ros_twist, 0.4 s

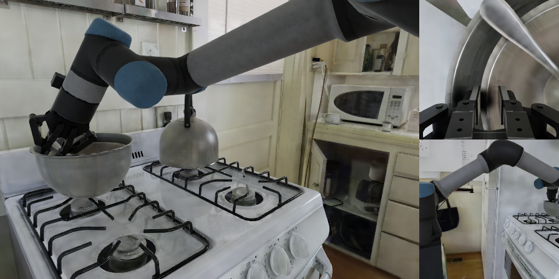R 948 57 148, 47 24 -85, -34 -84 -42, 17. Camera 392 366 315, 47 -85 -23, -88 -48 0

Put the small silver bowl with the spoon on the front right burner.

twist: {linear: {x: -0.004, y: -0.005, z: 0.056}, angular: {x: 0.00, y: 0.00, z: 0.00}}
gripper: {position: 0.000}
